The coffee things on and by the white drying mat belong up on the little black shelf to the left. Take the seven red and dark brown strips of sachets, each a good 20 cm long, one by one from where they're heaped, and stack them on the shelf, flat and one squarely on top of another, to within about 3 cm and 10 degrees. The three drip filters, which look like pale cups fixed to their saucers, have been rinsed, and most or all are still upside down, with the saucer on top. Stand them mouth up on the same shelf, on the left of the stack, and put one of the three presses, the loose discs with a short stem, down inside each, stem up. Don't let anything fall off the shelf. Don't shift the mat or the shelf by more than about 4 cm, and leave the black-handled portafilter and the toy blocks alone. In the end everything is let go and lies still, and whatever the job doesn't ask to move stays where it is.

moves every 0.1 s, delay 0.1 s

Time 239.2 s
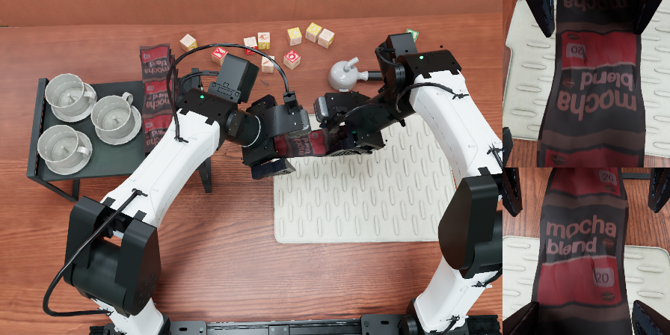C569 R531685332437578492488501599057 L512685330563578508513499401100

L500500500500500501460
L500500500500500500460
L500499500500500500460
L500499500500500500460
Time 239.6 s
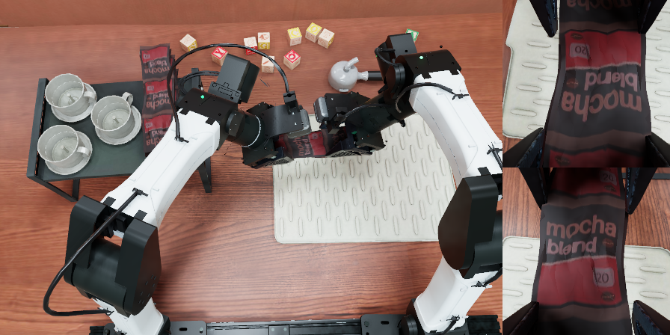C569 R531685331438578491488502599057 L512685330562578508513500401056

L500499500500500500460
L500499500500500500460
R501500501500500500522
R501500501500500500522
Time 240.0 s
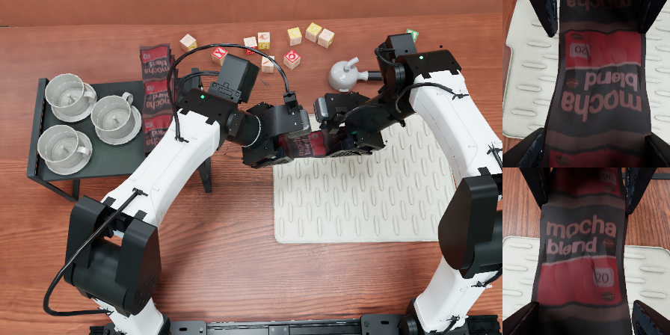C569 R531685331437578491488502599059 L512685330562578508513500401056

R501500500500500500519
R502502499
R502503498 L500498500
R502503499 L500498500
R504497499 L500498500
R506491499 L500498500
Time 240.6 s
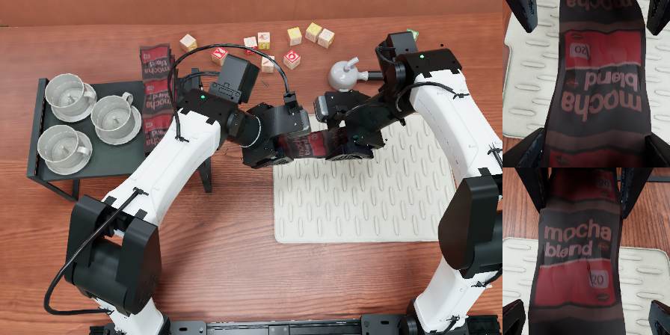C569 R531684332437577492488501599078 L512686330562578507513499401056

R512478501500502500500 L499495501500498500490
R519469504501504500500 L497492501500495500490
R517474505502504500500 L497491501501495500490
R518476506504508500500 L491483503502489500490
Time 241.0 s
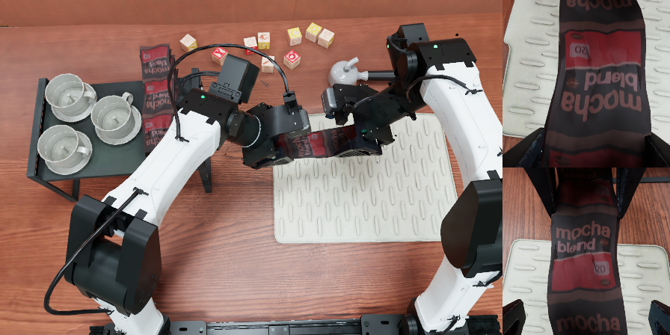C569 R535677333437577493492503600078 L512686330562578507515497401056

R520476503502512500500 L486474504503483500490
R525474502502518500500 L481464506504477500490
R526474501502522500500 L478459507504473500490
R526481498501524500500 L476462508503471500490
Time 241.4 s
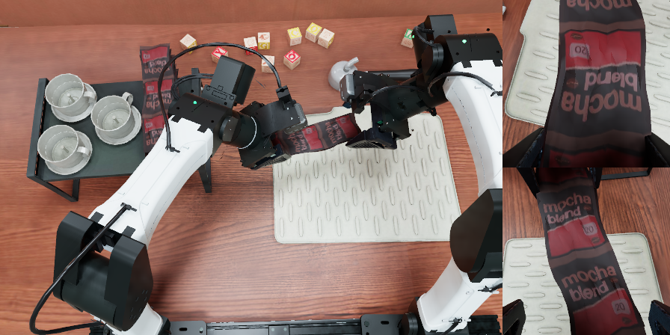C569 R541671335436577505507499600078 L508679330559578518532498405056

R526491496497525500500 L474466509502469501490
R528499496495525500500 L472469510502469501490
R530503497495526499500 L471470510502468501490
R527505496496523499500 L469470509502468501490
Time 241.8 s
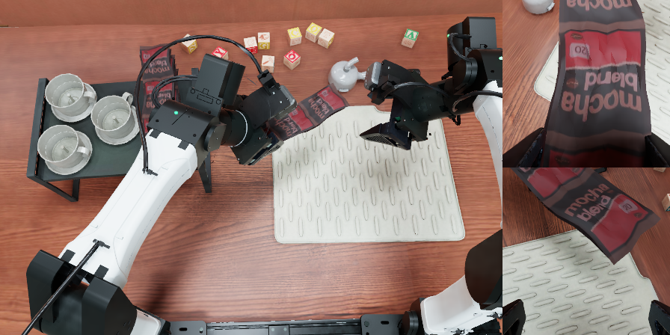C569 R549668336438576521531498595078 L502670331551579534557499418056

R524505495496520499500 L468470509502468502490
R516504495496513499500 L468469510503468502490
R510504495496508498500 L468464512505468501490
R506503496498504498500 L468460513507468501490
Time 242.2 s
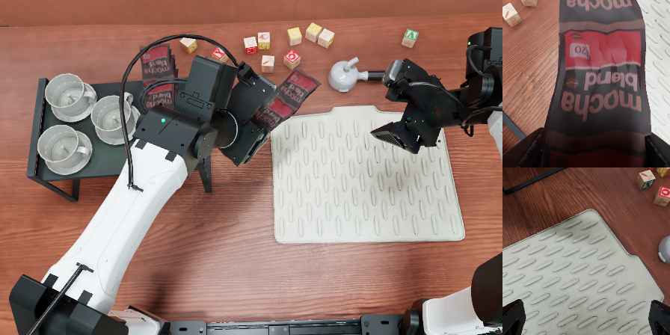C569 R554668336442576528545501589078 L494666331537582544578498437056

R505503496499503498500 L467458512508468501490
R505503496499502498500 L466460512509468501490
R505503495499502498500 L465462512508468501490
R504501496 L462465512508468501490
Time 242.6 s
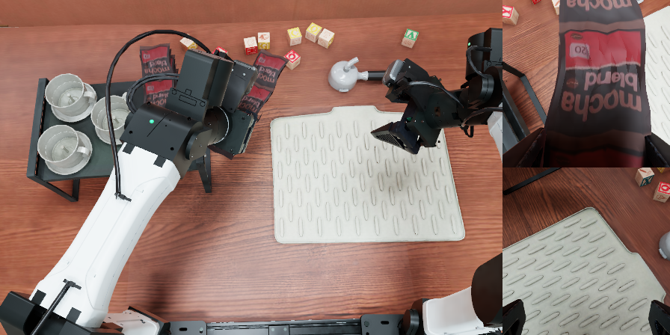C569 R554669336442577528546502589078 L487659333522582552592500461056

R503500497 L462467512509468501490
R501500499 L469472510508475501490
L469475509508477502490
L470476509508479502490
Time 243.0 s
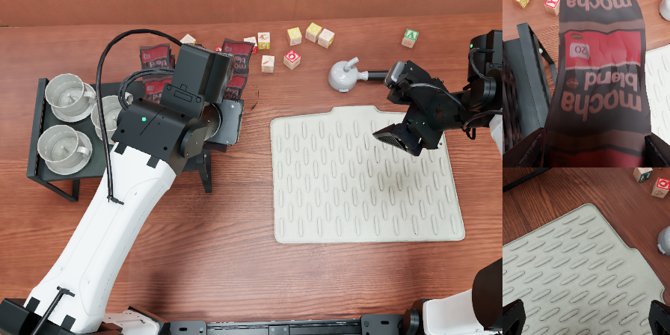C569 R555669335444577529547501588078 L480655334509582557598501482056

L471478509507480502490
L472479509507482502490
L476482509507486502490
L477485509506487503490
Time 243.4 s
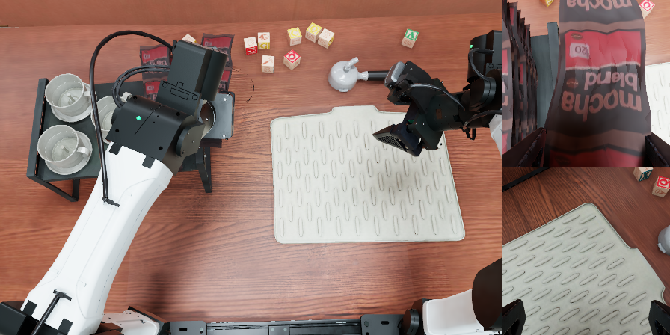C569 R555669335444577529547501588078 L476653334502581559600501496056

L477486508506488503490
L477486508506487503490
L476486509506487503490
L477486508505487503490
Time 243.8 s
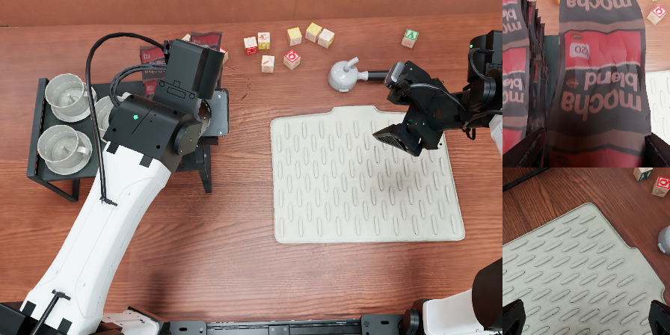C569 R555669335444577529547501588078 L474653335498581559600501502056

L479486508505490504490
L483487508505492504490
L485489508505493504490
L485489507505494503490
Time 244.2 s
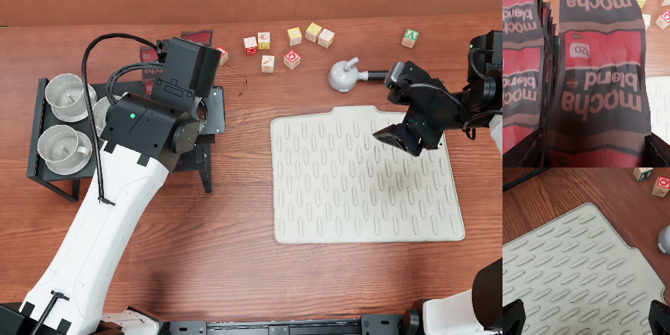C569 R555669335444577529547501588078 L472652335496581559600501506056

L486489507505494503490
L486489507505494504490
L488489506504495503490
L492492505503497502490
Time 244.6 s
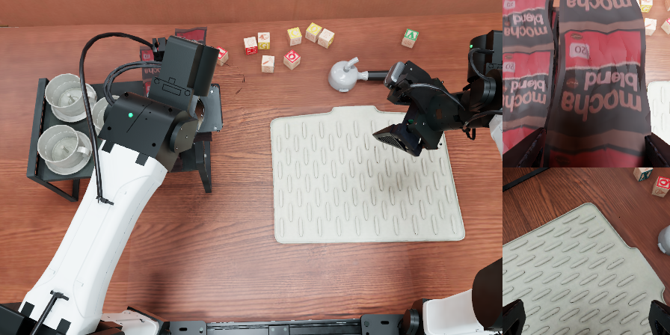C569 R555669335444577529547501588078 L470650336492579561600503509056

L495497503
hold
hold
hold
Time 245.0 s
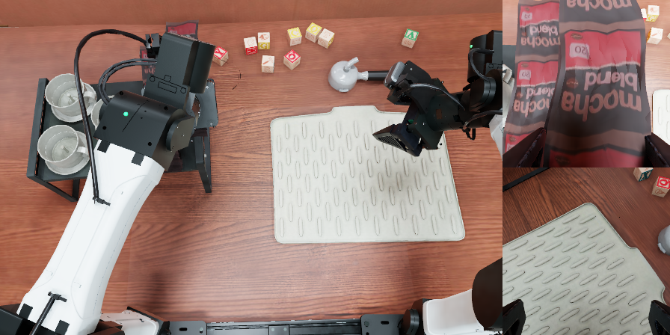C569 R555669335444577529547501588078 L468649336490578562599504511056

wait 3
L495502499
L488504499
L477508497499500500490
L472512493
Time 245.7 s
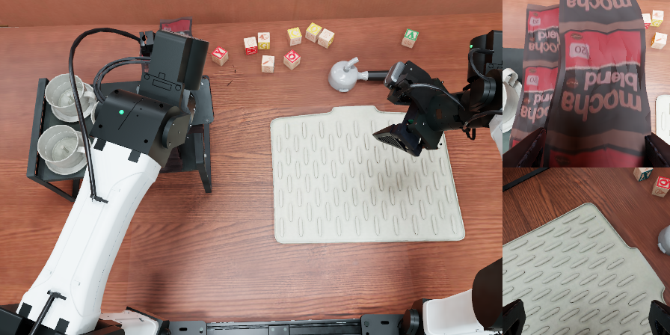C569 R555669335444577529547501588078 L464650338488577562599504514056

L480508491
L485507490500504499490
L490509491500505498490
L489512490499504499490
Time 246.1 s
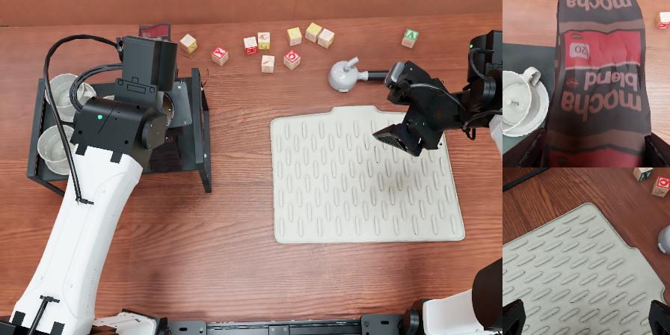C569 R555669335444577529547501588078 L456653338486578562599505516056

L493510491499504499490
L499510492499505499490
L502509492500505498490
L503509492500504498490
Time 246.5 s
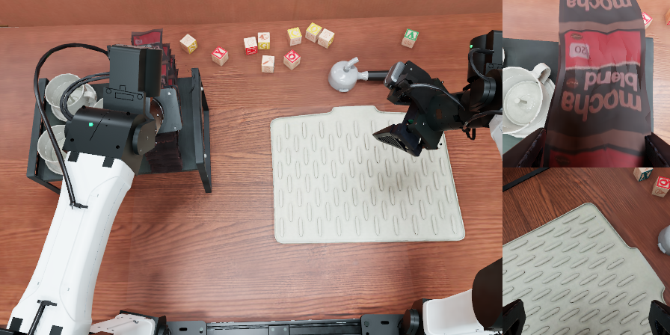C569 R555669335444577529547501588078 L453657337486578561599505516056

L503509492499504498490
L503509492500503499490
L503509493500503499490
L503508492500503499490
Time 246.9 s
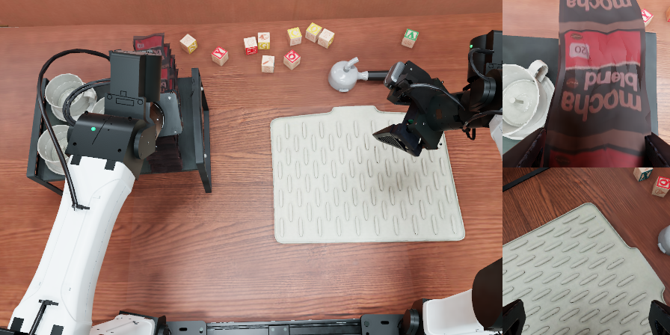C569 R555669335444577529547501588078 L452660337487578561599505515056

L504504492500503499490
L503502492499503499490
L503502492499503499490
L503502492499503499490
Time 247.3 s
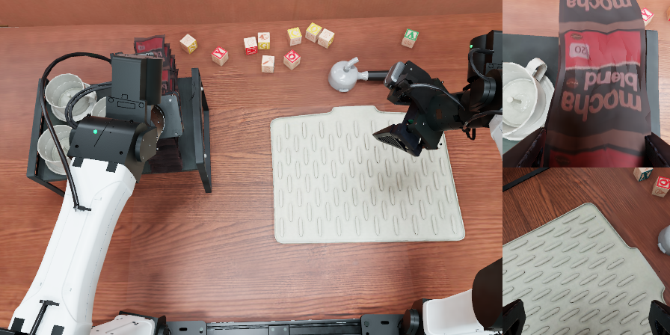C569 R555669335444577529547501588078 L452660337487578562599505515056

L503502492499503499490
L503502494
L503502496
L502502497
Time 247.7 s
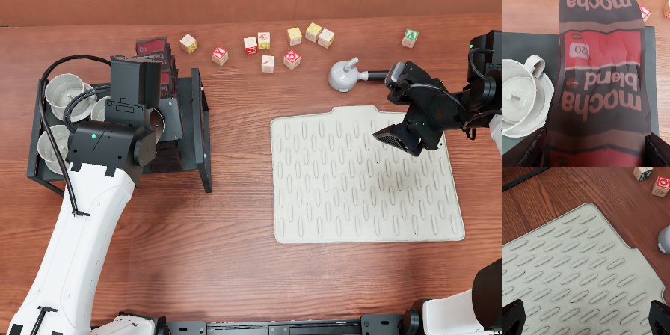C569 R555669335444577529547501588078 L453660336488578562599504513056

L501502498
L501502498
hold
hold
L500501500500500500519
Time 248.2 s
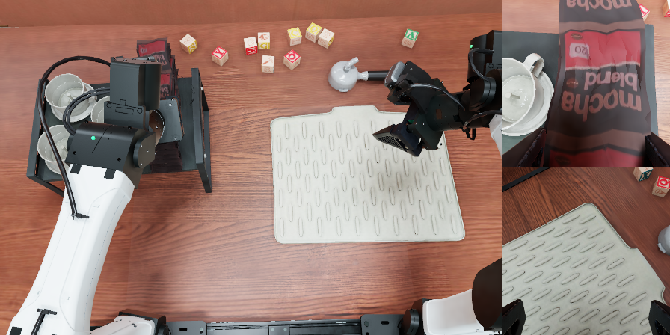C569 R555669335444577529547501588078 L453660336489578562599504513056

L500501500500500500519
L500501500500500500516
hold
hold
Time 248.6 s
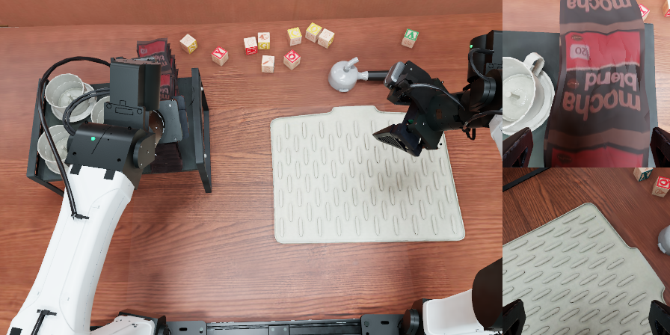C569 R555669335444577529547501588078 L453660335489578562599504513074

hold
L502494502
L503488503501500499500
L503474500
L504459499504500499500
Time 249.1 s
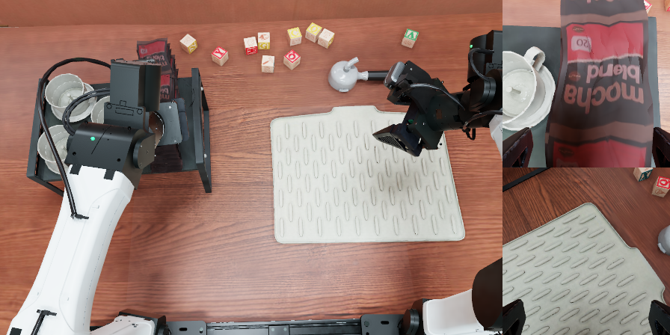C569 R555669335444577529547501588078 L453659334489579560599505513074

R500500500500500500523 L504459491504500499500
R500500500500500500523 L505465483504500499500
R500500500500500500510 L506472474503500499500
L505472472505499498500
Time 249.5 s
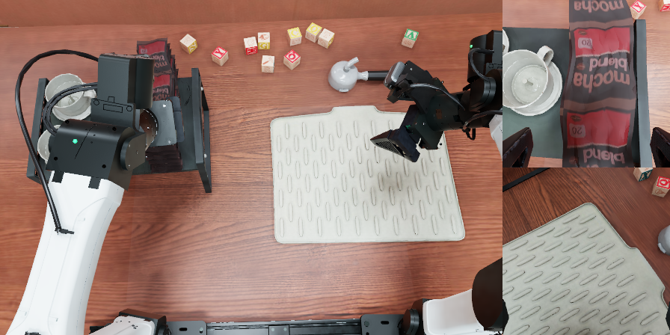C569 R555669335444577529547501588100 L454651327490580559599505511074

L503477482505498499500
L502480485505497499527
L501485486503497500527
L500485485503497500512
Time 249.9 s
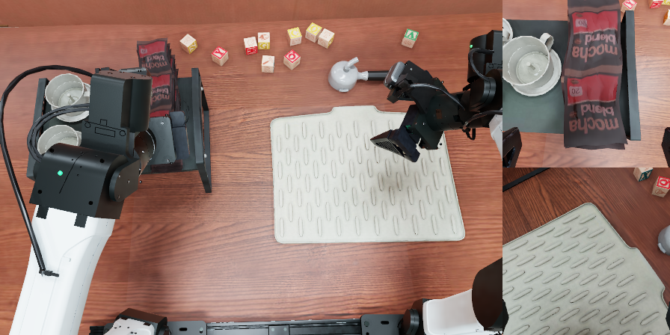C569 R555669335444577529547501588100 L455647320492579561599503510100

L499485488504497500500
L499486490504497500500
L499489492503497501500
L499490493502497501500
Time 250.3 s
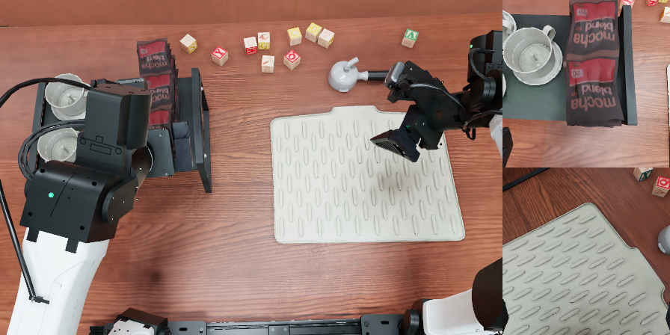C569 R555669335444577529547501588100 L456644315492578562599503510100

L499490495502497501500
L499489495503497500500
L499487495503497500500
L499488496503497500500
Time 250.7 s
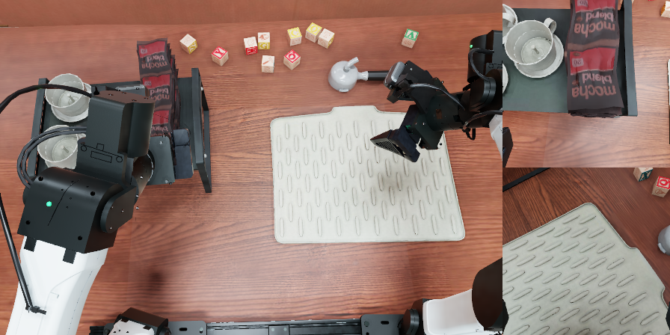C569 R555669335444577529547501588100 L456644312491579561599503510100

L499489500504497500500
L499490502504497500500
L499491502503497500500
L499491503503497500500
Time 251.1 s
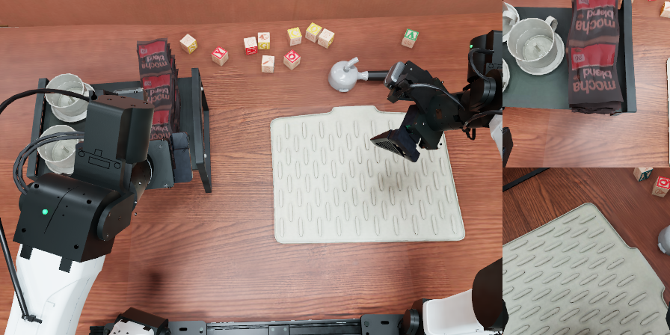C569 R555669335444577529547501588100 L456643311491579561599503510100

L499492503503497501500
L499493503502498501500
L499496502
L499499502
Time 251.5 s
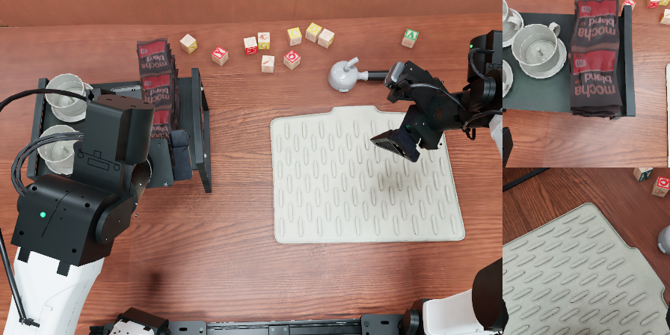C569 R555669335444577529547501588100 L456641312490577563599503512100

L500502501
L500502501
hold
hold
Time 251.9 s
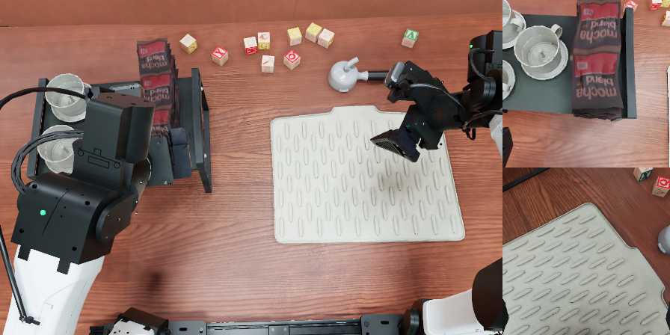C569 R555669335444577529547501588100 L455641312489577563599504513100

hold
hold
hold
hold
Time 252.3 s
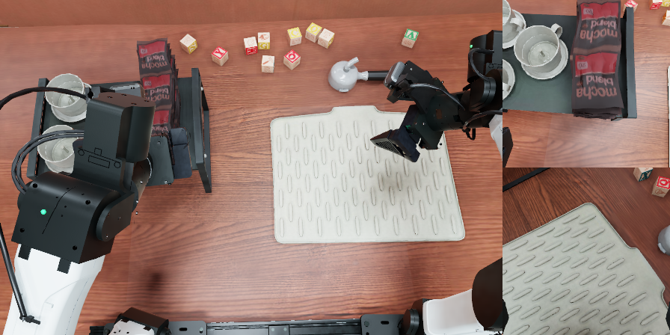C569 R555669335444577529547501588100 L455641312489577563599504513100

hold
hold
hold
hold
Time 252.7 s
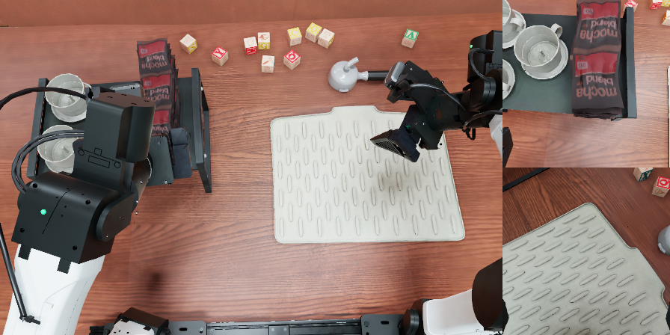C569 R555669335444577529547501588100 L455641312489577563599504513100

hold
hold
hold
hold
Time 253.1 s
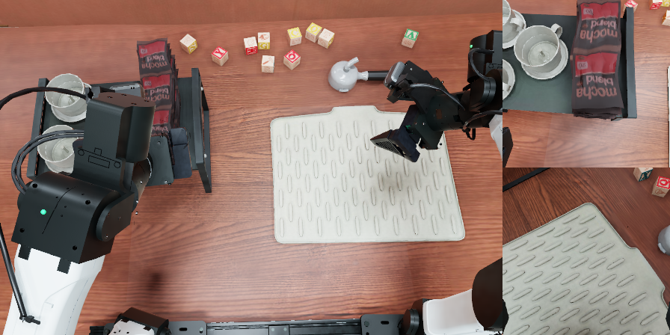C569 R555669335444577529547501588100 L455641312489577563599504513100

done
